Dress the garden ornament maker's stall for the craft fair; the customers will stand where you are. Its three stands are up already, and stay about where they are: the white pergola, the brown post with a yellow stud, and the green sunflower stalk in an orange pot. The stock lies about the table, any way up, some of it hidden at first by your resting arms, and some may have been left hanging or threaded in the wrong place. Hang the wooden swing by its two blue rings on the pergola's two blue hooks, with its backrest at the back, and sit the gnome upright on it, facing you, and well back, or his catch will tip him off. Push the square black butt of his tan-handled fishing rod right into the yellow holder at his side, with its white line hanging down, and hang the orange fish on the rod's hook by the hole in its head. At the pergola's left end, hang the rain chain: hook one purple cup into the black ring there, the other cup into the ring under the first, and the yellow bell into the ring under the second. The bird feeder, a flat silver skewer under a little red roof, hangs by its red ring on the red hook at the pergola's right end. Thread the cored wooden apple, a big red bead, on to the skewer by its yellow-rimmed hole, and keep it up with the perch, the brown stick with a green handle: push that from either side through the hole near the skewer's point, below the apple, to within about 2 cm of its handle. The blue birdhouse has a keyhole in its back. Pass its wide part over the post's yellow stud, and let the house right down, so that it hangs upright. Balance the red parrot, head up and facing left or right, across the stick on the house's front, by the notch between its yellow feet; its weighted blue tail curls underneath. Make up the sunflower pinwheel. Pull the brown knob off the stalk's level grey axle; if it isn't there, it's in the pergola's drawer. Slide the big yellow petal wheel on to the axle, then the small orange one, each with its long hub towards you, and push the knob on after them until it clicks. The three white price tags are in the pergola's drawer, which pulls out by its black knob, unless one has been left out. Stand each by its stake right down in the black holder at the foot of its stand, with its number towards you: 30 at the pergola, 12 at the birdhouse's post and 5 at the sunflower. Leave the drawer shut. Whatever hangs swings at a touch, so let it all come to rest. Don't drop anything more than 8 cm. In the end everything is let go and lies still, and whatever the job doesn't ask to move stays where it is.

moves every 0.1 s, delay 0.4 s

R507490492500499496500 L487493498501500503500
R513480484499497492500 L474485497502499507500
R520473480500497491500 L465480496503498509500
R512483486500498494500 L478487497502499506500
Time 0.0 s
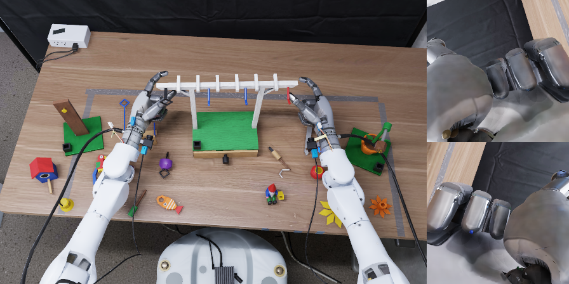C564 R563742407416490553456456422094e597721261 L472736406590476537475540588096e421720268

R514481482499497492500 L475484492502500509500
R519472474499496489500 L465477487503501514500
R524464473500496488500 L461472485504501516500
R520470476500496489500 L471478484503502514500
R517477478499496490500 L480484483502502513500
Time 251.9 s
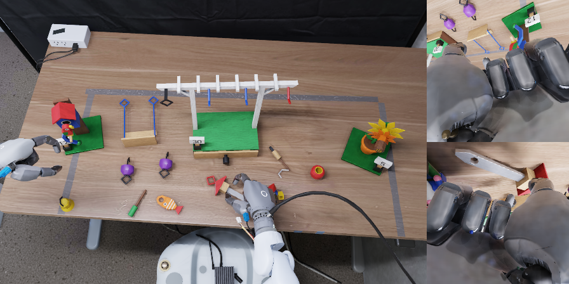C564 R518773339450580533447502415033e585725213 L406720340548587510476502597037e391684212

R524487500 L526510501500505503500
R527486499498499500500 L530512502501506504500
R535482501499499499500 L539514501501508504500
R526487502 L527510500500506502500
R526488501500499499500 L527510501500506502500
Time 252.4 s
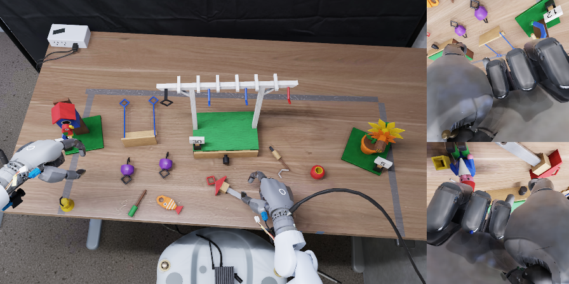C564 R528766338449580531449501414033e594720210 L417725341543590506485500599037e390684213

R528487500499498499500 L530512503501506504500
R537482502 L538513502501508504500e497504512
R526488501500499499500 L528508501501506502500e499505509
R526488501499499499500 L527508502501505502500
R530486500 L530510504501506504500
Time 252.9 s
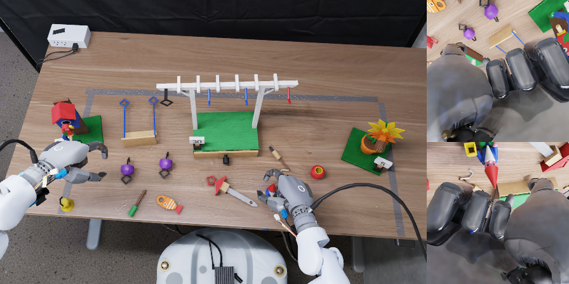C564 R542758337448581528452500412033e603713207 L432732341537593503496498600037e389683216

R537481502500499498500 L539512502501508505500
R526488501e512485496 L527508501501506503500
R527488502499499498500 L528508501500506502500
R529485500 L530511503501506504500
R537482502500499498500 L538513502501508505500
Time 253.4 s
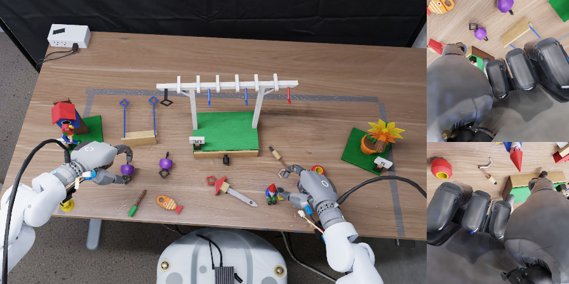C564 R555751337448581526454499411033e609705203 L447737342531595501506497600037e387684222

R527489501 L528508500500506503500
R528489502 L527508501501506503500
R530486500499499500500 L531510504502507503500
R538483502 L538513502501508504500e499505533
R529488502 L525509501500506503500e503513520
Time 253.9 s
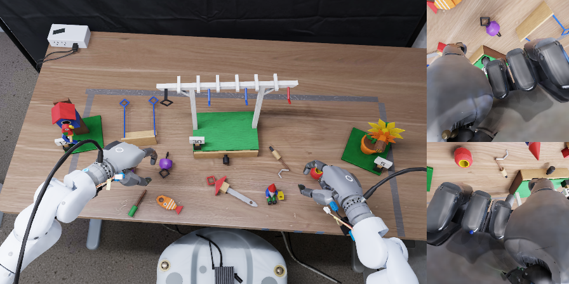C564 R567744337449583524456500410033e613699200 L460743341525597498516497599037e385682233

R528488502499500499500 L528506502501506502500
R530486500 L532508505502506504500
R539482503500499498500 L538511503501508504500e511528529
R527488502 L528505503501506502500e512528516
R527487502 L529503505501505501500
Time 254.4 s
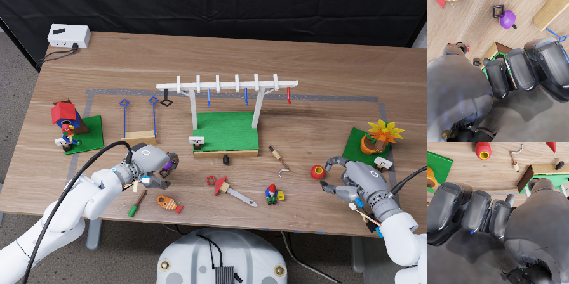C564 R578737336448582522459498409033e615695198 L473748342520598498526497597037e385684244

R529485500499499500500 L532508506502506503500
R537481502499499499500 L540511504501508503500
R527486503 L529506503500505502500
R526485503500500499500 L528505504501505502500
R528484501499498500500 L531509505502507503500
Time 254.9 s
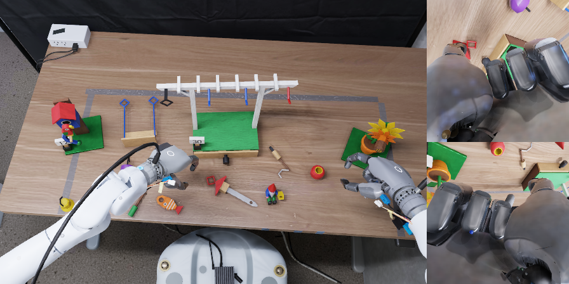C564 R591731336448583520461498408033e616693199 L485753342512599498535498594037e390694253

R535481503 L537512502501508503500
R527486504 L528507502500506502500
R521488503500500499500 L520508502500504501500
R518489501 L514510503
R518489502 L512512501500502501500
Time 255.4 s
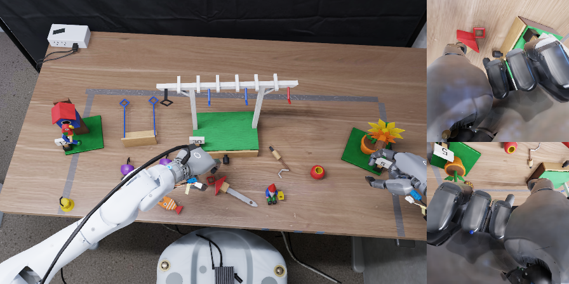C564 R604724335448584517463496407033e620691201 L499759343506600498545499590037e399705262

R516491502 L511510500
R512492501500499500500 L509507502501502501500
R510493501 L508505501
R509494501 L507504501
R508495501 L506504501
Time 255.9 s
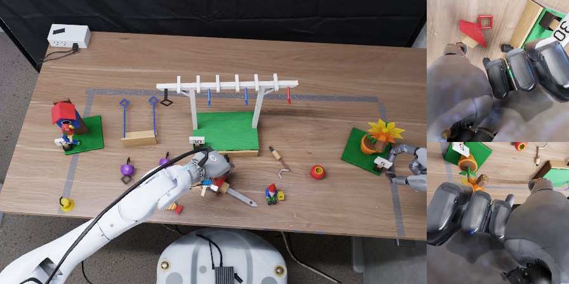C564 R613719335449584516464496407033e622689204 L507764343503600498549500587037e406710266

R508495501 L506504501
R508495501 L506504501500501500500
R505496501 L504502501
R502497501 L503500502
R501498501 L502499502
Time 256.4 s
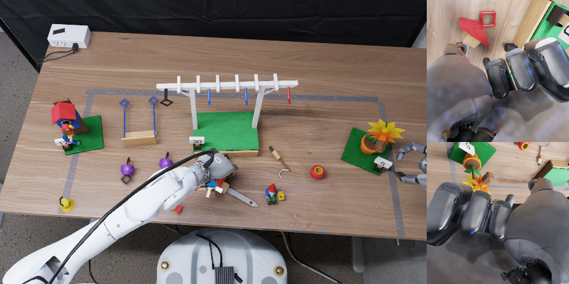C564 R618717335449584516465496407033e623688206 L510768343502600498550500586037e408712267

R501498501 L502499501
L502499501
L502499501
hold
hold
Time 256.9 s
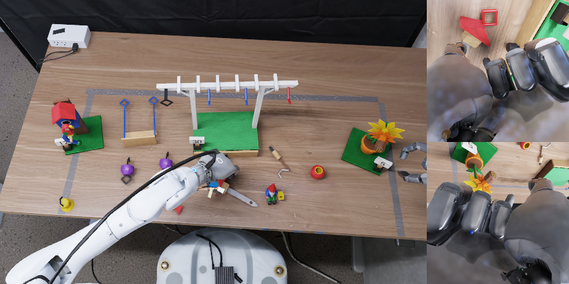C564 R619716335449584516465496407033e624688206 L511769343502600498551501586037e409713268

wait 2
L500510500500499500500
L500519500500497499500
L499519497499497499500
L499517495
L500515498
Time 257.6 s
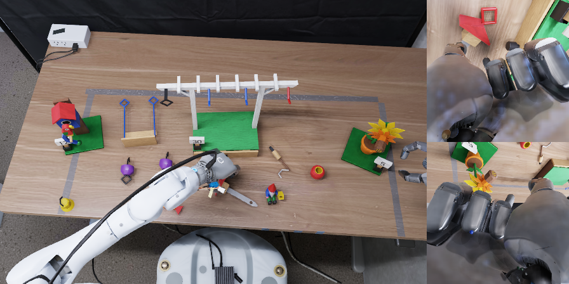C564 R619716335449584516465496407034e624688206 L511769344502600499551500586037e409713268

L500515498
L500512497
L500510497
L500509498
L500509497
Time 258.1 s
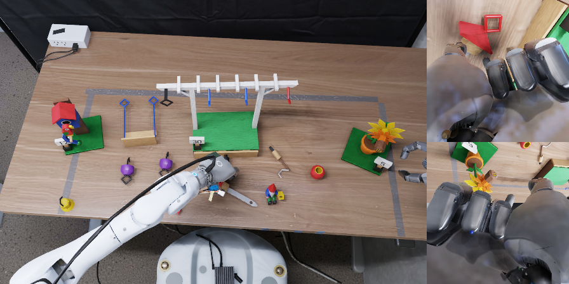C564 R619716335449584516465496407034e624688206 L511777344503600499549499587037e410714266

L500508497
L500508497
L500506498
L500503498
L500501498
